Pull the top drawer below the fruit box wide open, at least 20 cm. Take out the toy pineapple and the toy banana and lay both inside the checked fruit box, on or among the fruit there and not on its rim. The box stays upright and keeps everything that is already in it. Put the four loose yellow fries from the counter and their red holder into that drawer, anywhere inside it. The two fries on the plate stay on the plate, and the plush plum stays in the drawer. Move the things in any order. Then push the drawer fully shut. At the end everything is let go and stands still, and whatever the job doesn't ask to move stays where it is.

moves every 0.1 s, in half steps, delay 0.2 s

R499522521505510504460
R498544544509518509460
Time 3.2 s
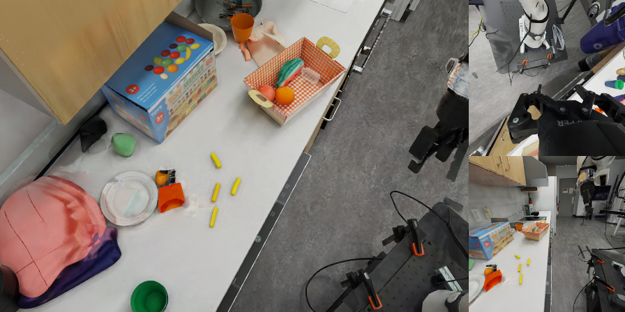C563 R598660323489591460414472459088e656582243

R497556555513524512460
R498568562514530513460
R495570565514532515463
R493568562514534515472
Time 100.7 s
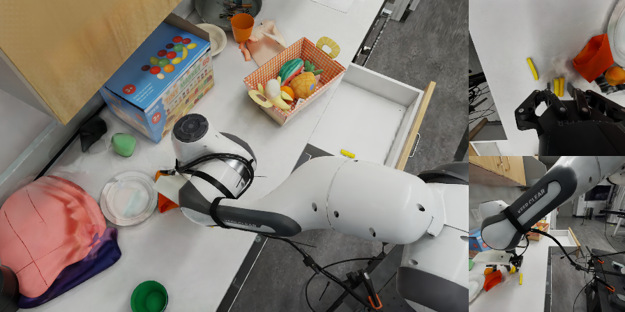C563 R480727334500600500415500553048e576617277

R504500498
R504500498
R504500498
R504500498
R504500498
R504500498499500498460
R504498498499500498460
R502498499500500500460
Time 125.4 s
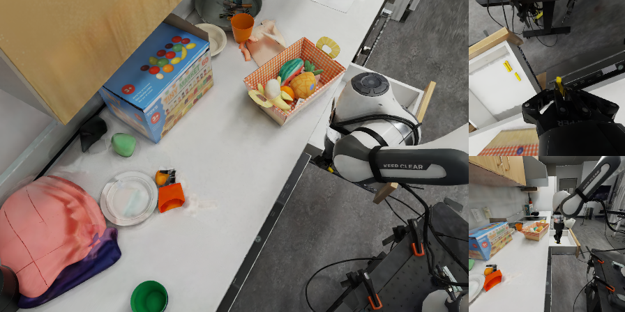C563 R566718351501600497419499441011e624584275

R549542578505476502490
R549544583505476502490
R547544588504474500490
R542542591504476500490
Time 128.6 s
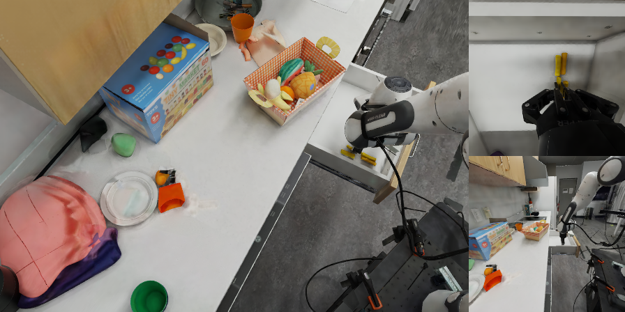C563 R606763388501600498451498413011e616611314

R497510517
R498506510
R500502504
hold
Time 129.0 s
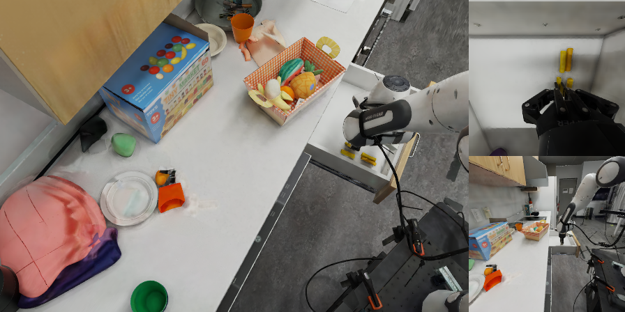C563 R605764391500600500451500413011e616613315

R499496498
R500496496
R500496496
R500496496
R500496496
R500496496
R500496496
R500496496
R500496496500500500540
R500496496500500500540
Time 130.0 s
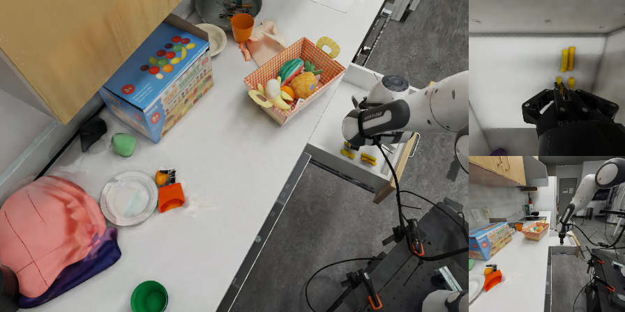C563 R605765392500600500451500413011e615613316

R497468495500500500540
R497442495500500500540
R481402485500506500540
R465372471498510501540
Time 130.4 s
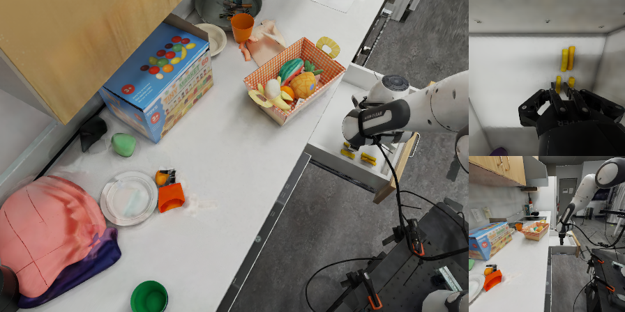C563 R605764392500600500451500413029e616613316

R445358454497514499540
R430356441497518499534
R424362433497522499525
R423370432497524499517
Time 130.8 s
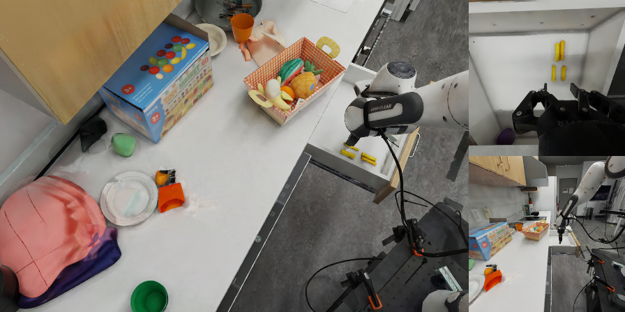C563 R600750393497600502449501414063e617605308

R428376433497524499508
R430378437498524496500
R432378441498524496500
R433376442498524496500
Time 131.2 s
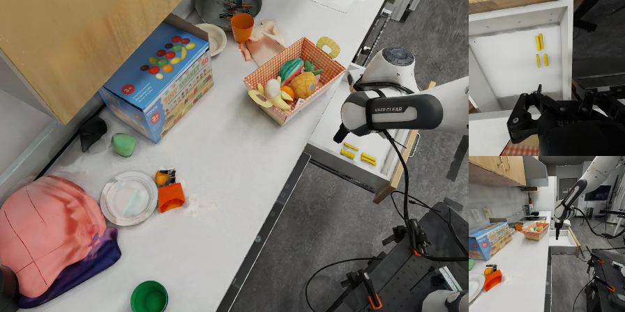C563 R583728385494600503440499420088e618593293

R431380443499524498500
R434382446499526498500
R437404451499524498500
R437424456500522496500
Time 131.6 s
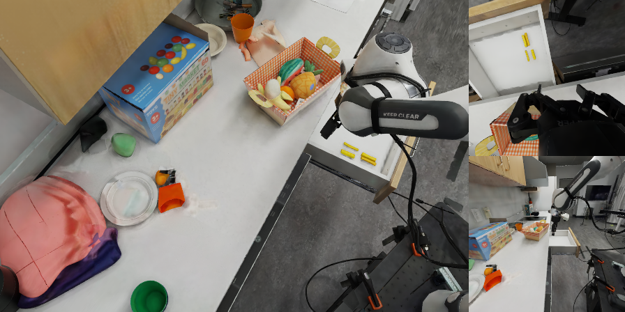C563 R571712378493600504433498425088e622587283

R443446464500520496500
R437466465499518494500
R431480466499518494500
R431488470499518494500
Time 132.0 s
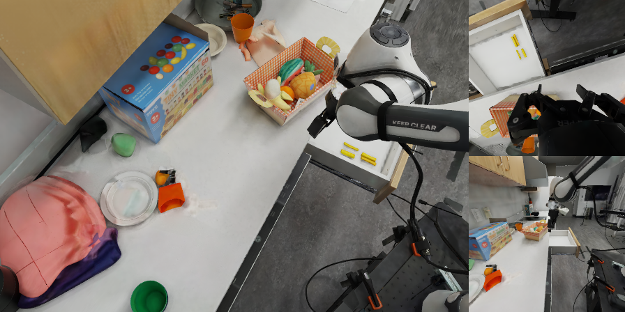C563 R559698370490599505426496433088e626584276

R426500470499518494500
R425508471499518494500
R426516475501518493500
R421520477501518493500
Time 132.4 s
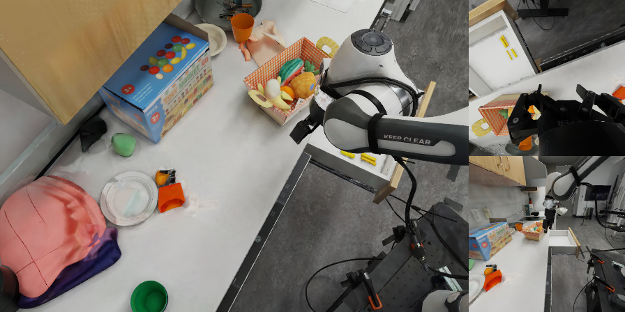C563 R548695363489599506422495438088e624584274

R416524480504518494500
R418524484504516495500
R414524485504518495500
R411526485505518497500
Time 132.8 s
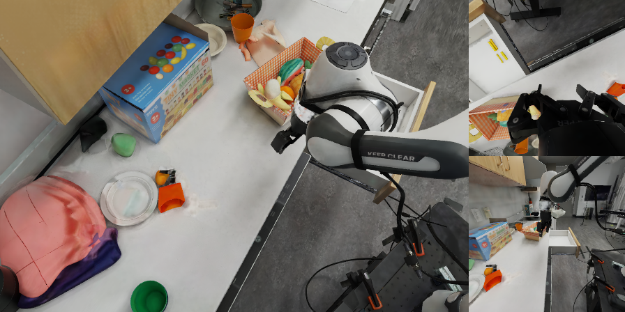C563 R537697356489599505418494443088e620585274

R412524486505518497500
R410526485505516497500
R407526485505518497500
R410526487505516497500
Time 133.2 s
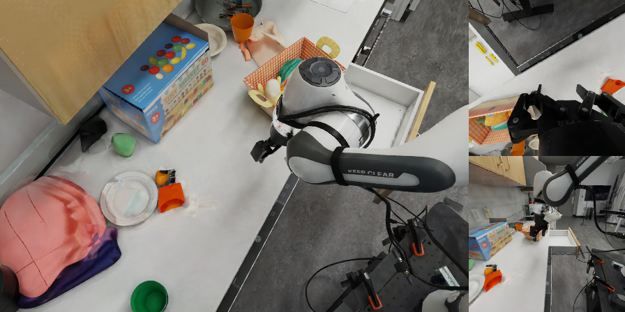C563 R526699351489599506415494448088e616586275

R407526485505518497500
R404526484505518497500
R408526486505516497500
R405528485505516497500
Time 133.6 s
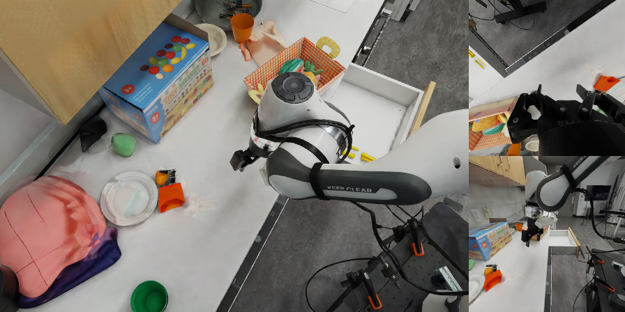C563 R514701345488599507412493453088e610589276

R404528484507518496500
R407528485507518496500
R406530483507518496500
R405530481505518497500
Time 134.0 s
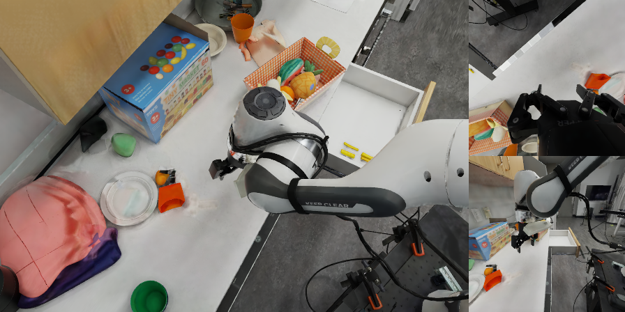C563 R500703339488599508409492459088e602593276

R409528484505516497500
R408530482505516497500
R407530480507518496500
R410530481506518495500
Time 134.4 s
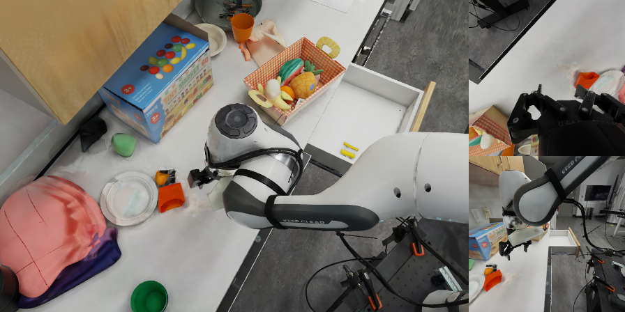C563 R489705334487599510407491464088e596597276

R410530478506518495500
R417528482505516493500
R427526488505516493500
R436524494505514493500
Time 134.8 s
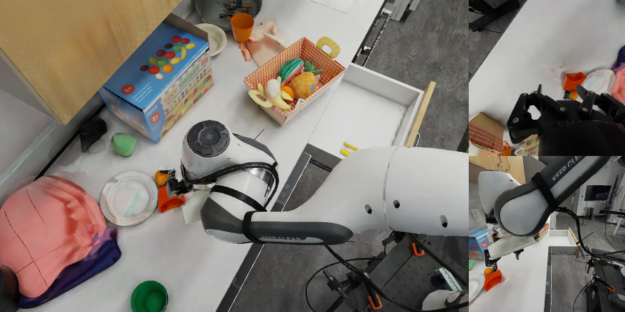C563 R475708327485598511405489471088e588603275

R456520502505512493500
R464520505507510492500
R471518506507510492500
R473518505507510492500
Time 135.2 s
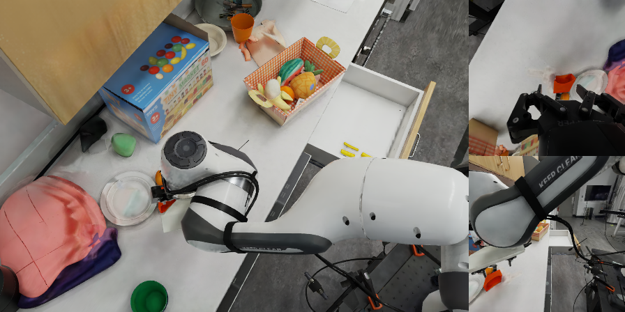C563 R467710324485598511404488475088e582608275

R475518504507508492500
R478518505507508492500
R480516506507508492500
R482516505507508492500
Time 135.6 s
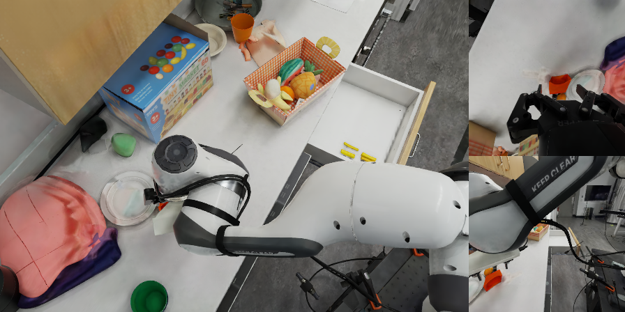C563 R463710323485598512404488476088e580611275

R483516506507508492500
R488516508507508492500
R494516510507508492500
R498514510507506492500
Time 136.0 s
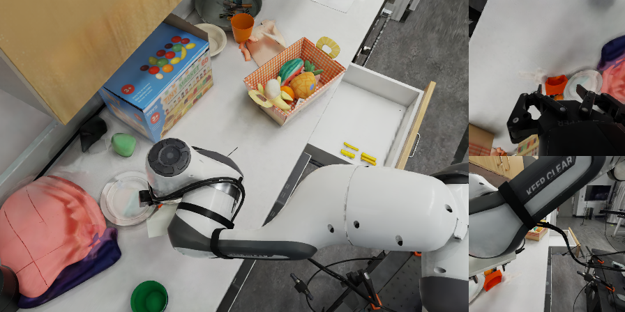C563 R460711322484598512403487477088e578613275

R501514511507506492500
R501512511507506492500
R501512511507506492500
R500512509505504493500
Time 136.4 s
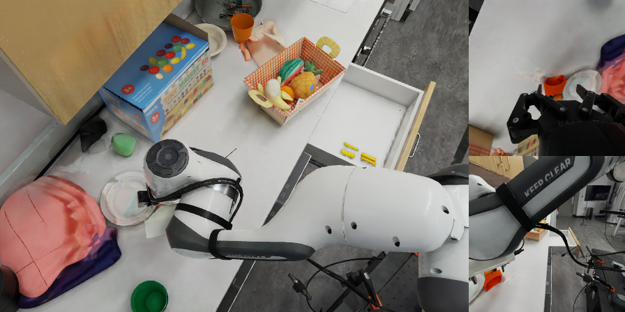C563 R460711322485598512403488478088e578614274

R498510505504502495500
R497506504
hold
hold
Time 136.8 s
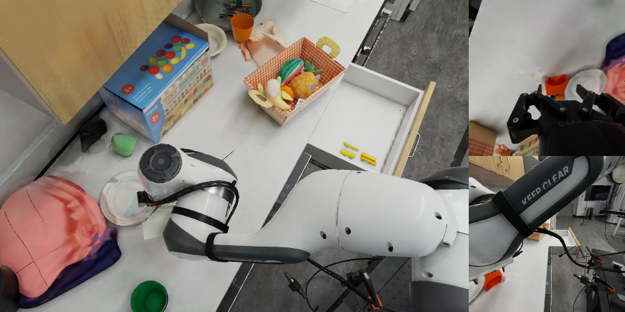C563 R460713323488598515403491479088e576615274

R503496501
R503496501
R504498498
R504498498
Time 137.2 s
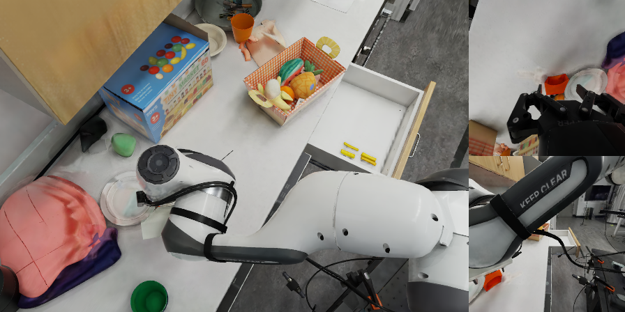C563 R459713323488598516402492480088e576616274

R504498498
R504498498
R504498498
R504498498
R504516500
R504530503
R504540503
R500546504
R496544506
R493538508
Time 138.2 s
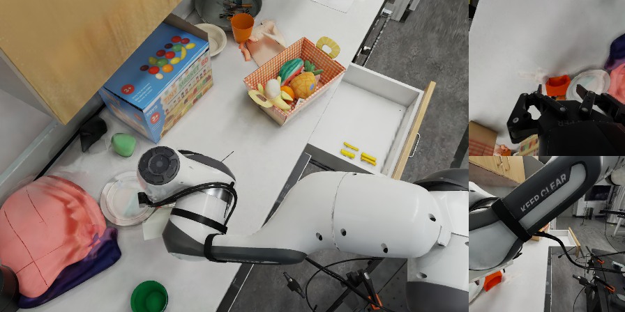C563 R460715323490598515402493480088e575617274

R489532510
R487528509
R487528509
R485526510
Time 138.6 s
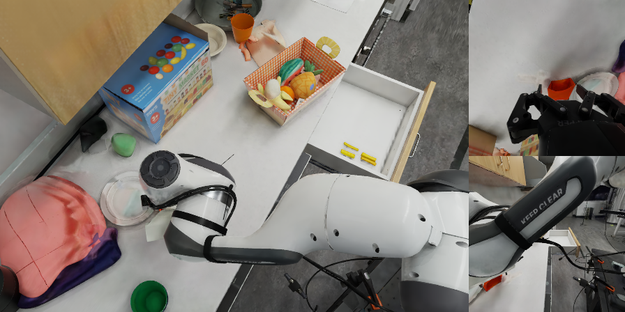C563 R461720323491598515402494480088e574618274

R484522508
R486516507
R486516507
R486516507
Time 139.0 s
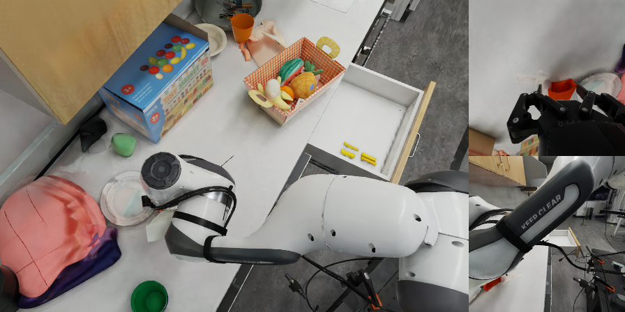C563 R461721323491598515402494480088e574619275

R486516507
R486516507
R489516505
R493512504
R494502501
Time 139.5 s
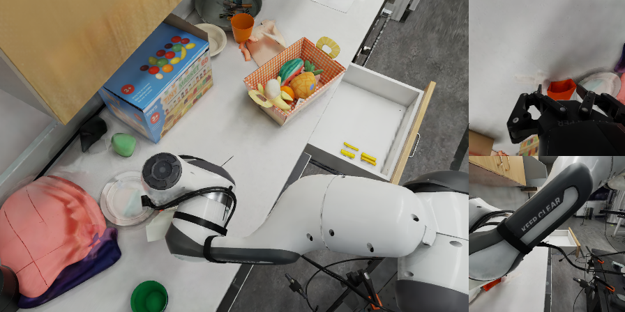C563 R460723324489598516402493480088e574620275

R495494498
R495490496
R497490495
R500494496
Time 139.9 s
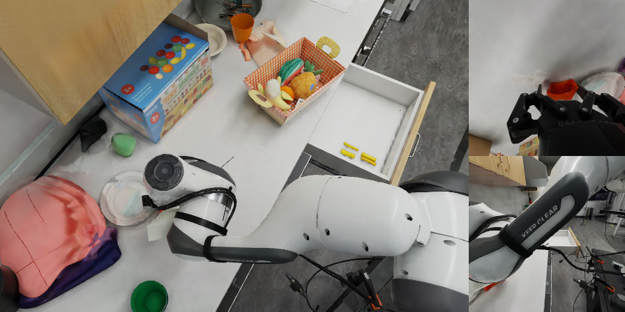C563 R460725325489598516402492480088e573621275

R503498496
R505498497
R505498497
R506498499
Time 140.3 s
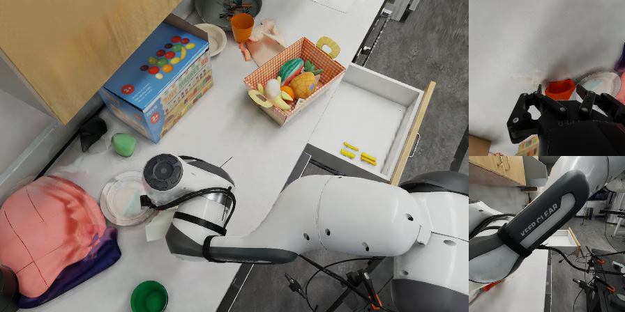C563 R459724325488598516403491480088e573621275

R505498497
R505498497
R505498497499502498460
R507498496499502498460
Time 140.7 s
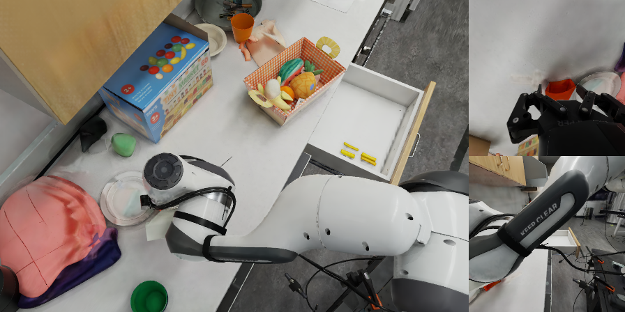C563 R459724325488598516403491479088e573621275

R506498495499502498460
R508498494499502498460
R513482482499502498460
R519464470499502498460
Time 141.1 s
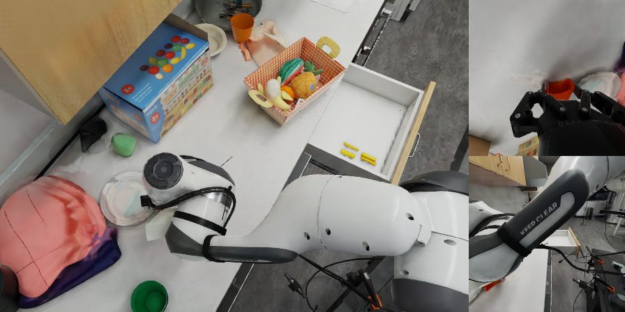C563 R459723324488598515403491480072e573621275

R543430478501498497460
R567402491500494496490
R590386510500488496490
R608380526499484494490
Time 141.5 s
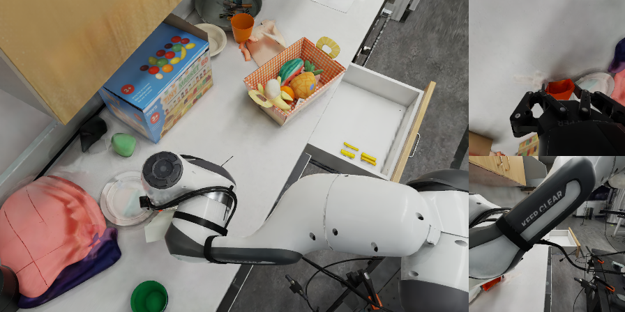C563 R459720322488598514403491479072e574618275

R614404534499484494490
R614430534499486494490
R600456525498488496490
R600480521498488496490
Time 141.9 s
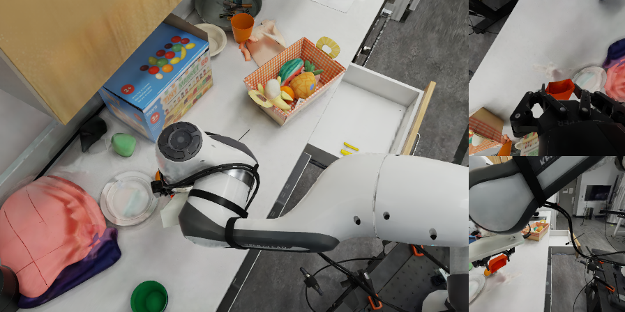C563 R469702326489598513404493473072e584606274

R600494521498488496490
R596500521498488496490
R595508524499488498490
R594512526498488501490
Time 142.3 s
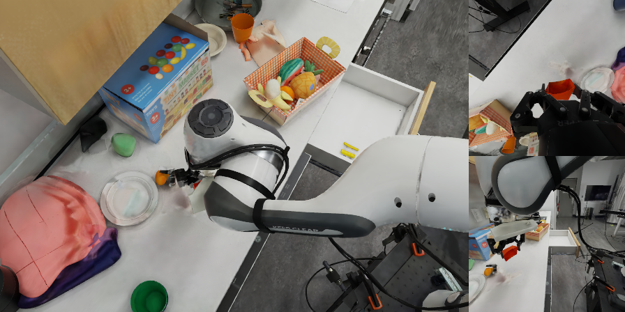C563 R485696331491599511406496466072e595597274

R588516527500488504490
R589518529502490504490
R591518532502490504490
R587516530502490504490
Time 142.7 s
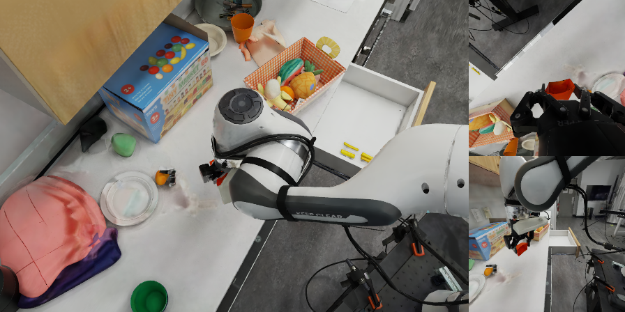C563 R498698335493599509408497460072e602593274

R588514532502490504490
R588514532502490504490
R583514532502490504490
R584514533503490505490
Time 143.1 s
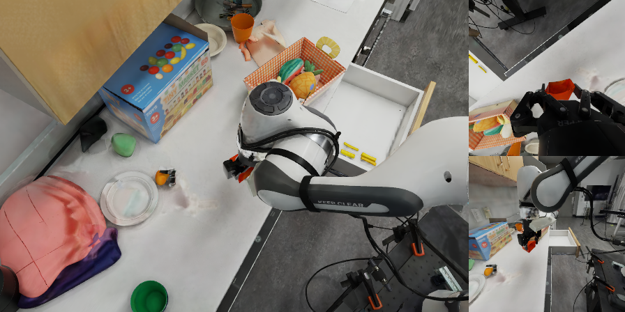C563 R510701339494600507410498456072e607590274

R585514535503490505490
R583514534505490504490
R583514536504490503490
R584514538504490503490
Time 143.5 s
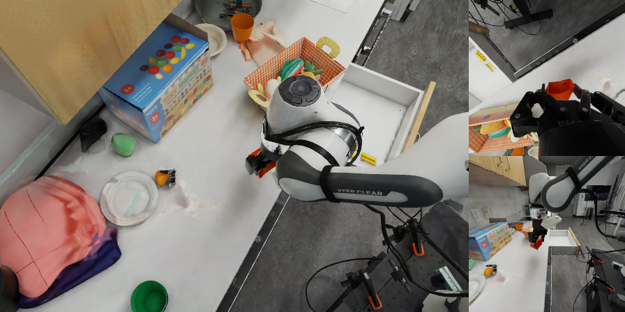C563 R525704344495600506413498451072e613587274

R578512539502490504490
R579514541503490505490
R581514544505490504490
R576514544505490504490
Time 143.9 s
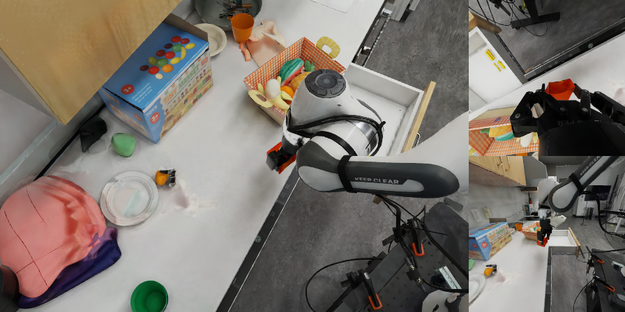C563 R537706349496600504416499446072e618586274

R577514546504490503490
R578514548504490503490
R574514548504490503490
R574516552504490503490
